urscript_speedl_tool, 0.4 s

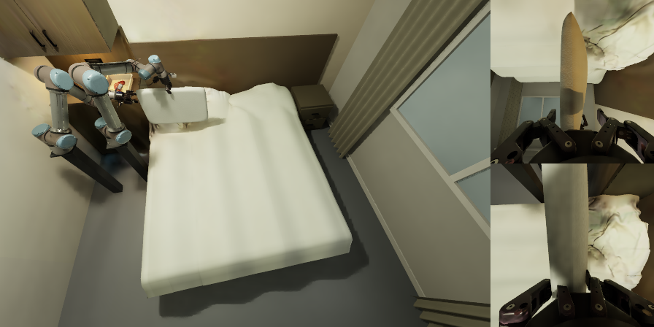R -588 1157 1392, 17 99 1, -14 1 99, 42. L -874 1184 1344, 96 23 14, -14 0 99, 88. Camera 1695, 4 86 51, 100 -4 0

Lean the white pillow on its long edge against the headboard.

speedl(in_tool([0.009, 0.225, -0.003, -0.07, -0.05, 0.02]), a=5) # right
rq_move(246) # right
speedl(in_tool([-0.072, -0.002, -0.183, 0.00, 0.36, 0.00]), a=5) # left
rq_move(0) # left
